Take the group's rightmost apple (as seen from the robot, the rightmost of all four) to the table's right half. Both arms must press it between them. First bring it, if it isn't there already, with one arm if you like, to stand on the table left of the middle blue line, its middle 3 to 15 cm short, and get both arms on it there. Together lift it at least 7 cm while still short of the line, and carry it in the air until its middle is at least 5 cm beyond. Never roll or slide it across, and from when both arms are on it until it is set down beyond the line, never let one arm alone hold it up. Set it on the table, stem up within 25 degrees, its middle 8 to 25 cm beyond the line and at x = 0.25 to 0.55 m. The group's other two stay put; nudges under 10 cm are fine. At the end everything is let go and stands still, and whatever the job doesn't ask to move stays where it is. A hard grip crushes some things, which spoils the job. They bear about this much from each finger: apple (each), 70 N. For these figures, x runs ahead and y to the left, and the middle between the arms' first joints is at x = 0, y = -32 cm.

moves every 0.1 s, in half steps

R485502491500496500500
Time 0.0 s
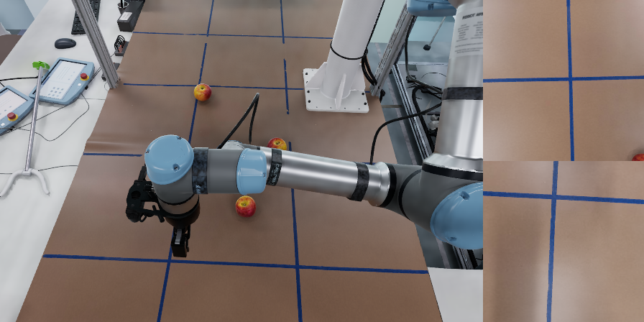C555 R506702738502600503498497600088 L469682325496600502506498600087

R445512467500484502500
R384524425501466506500
R314542361499444510500
R335538373499450510500
R293556307497432512500
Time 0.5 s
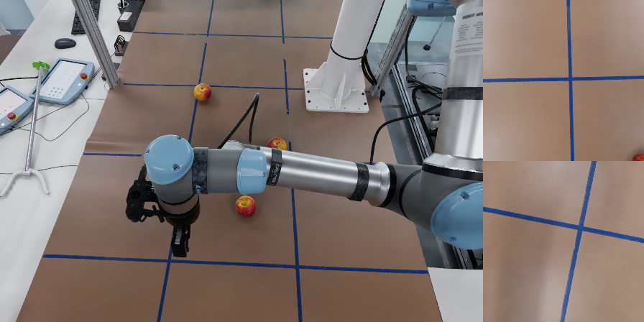C555 R488706726499600503481497598088 L469682325496600502506498600087

R345544344497448510500
R307562261493430513500
R353550305495446511500
R321570206489426515500
R367554261491442511500
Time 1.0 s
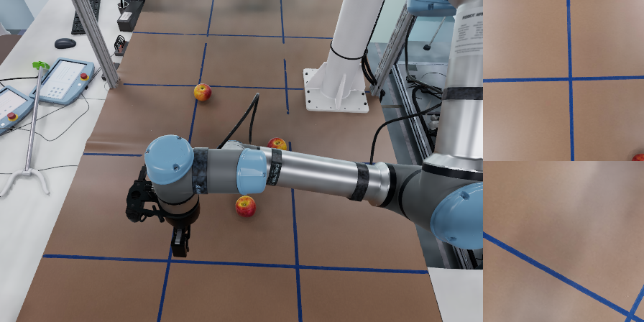C555 R462714695492600499451497587088 L469682325496600502506498600087

R404542314493456509500
R393556221487440511500
R421544276489454509500
R408564141479430514500
R434550207483444510500
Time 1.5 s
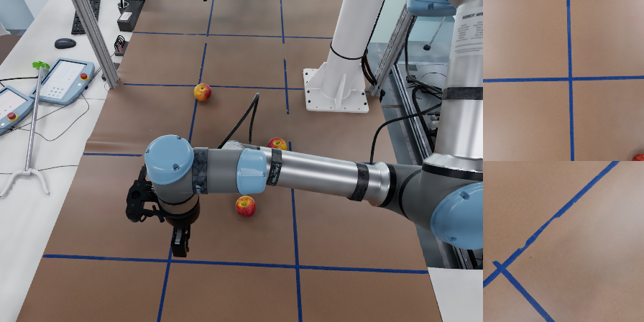C555 R447722657488599490428499570088 L469682325496600502506498600087

R454538271487458507500
R469546177479444510500
R482534245483456508500
R489526294487464507500
R509530196479450510500
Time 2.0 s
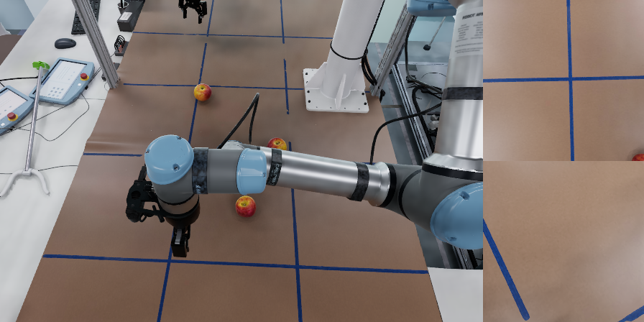C555 R441728617488597478413500550088 L469682325496600502506498600087

R513524258483460508500
R541526147473444511500
R540518219477456508500
R534512288482466506500
R560506237476460506500
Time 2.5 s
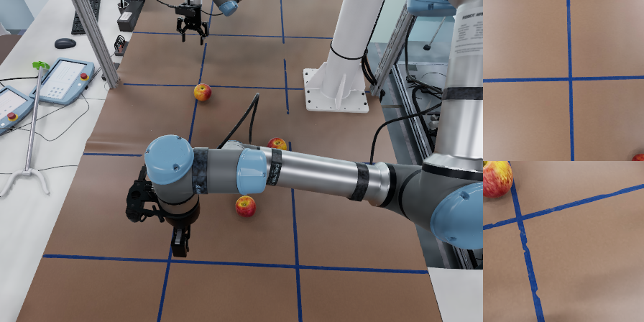C555 R445732576490593465404501529088 L469682325496600502506498600087

R549504300482470504500
R576498242476462504500
R563496299482470504500
R574492288480468504500
R566492323482474504500
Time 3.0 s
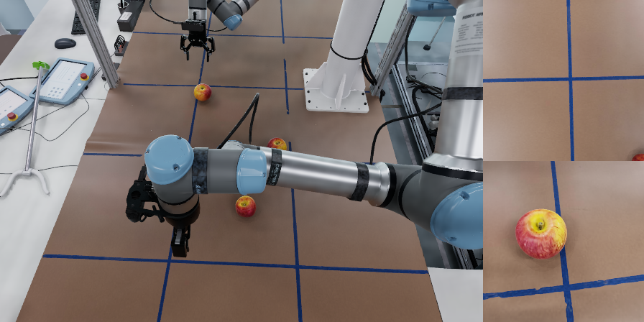C555 R454732544495589455401501512088 L469682325496600502506498600087

R550492369486482503500
R534494414490488501500
R520496452494494501500
R512498475
R507500487
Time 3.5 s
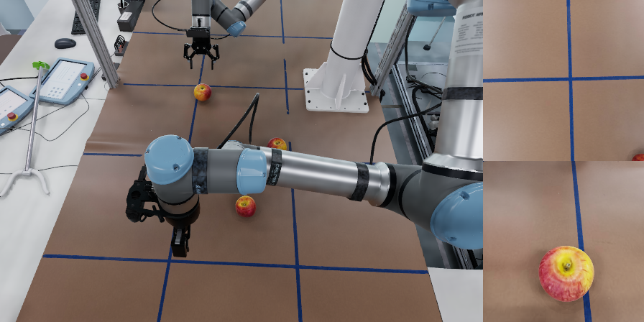C555 R459731531497587450400500506088 L469682325496600502506498600087

R505500491
R504500496
hold
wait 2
L493502507500504500500
L471512529498512502500
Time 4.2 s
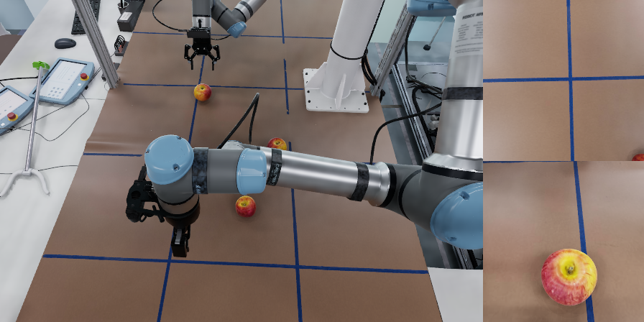C555 R460731530498586450400500505088 L469682325496600502507498600087

L436526564498528504500
L398544612499546508500
L363564668499564510500
L343584728501582514500
L374570693501568512500
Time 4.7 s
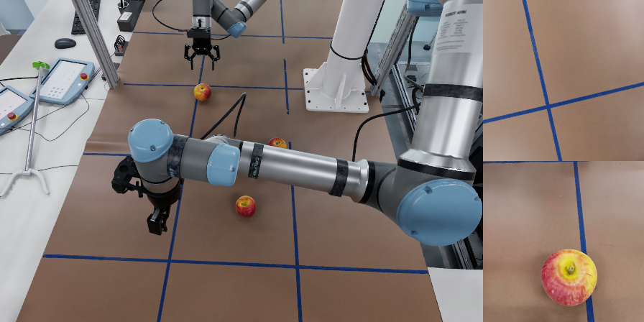C555 R460731530498586450400500505088 L453689343492600503531500595087

L372586743505578514500
L411566685505558510500
L409586748509572511500
L436566693507554509500
L439588765511572511500
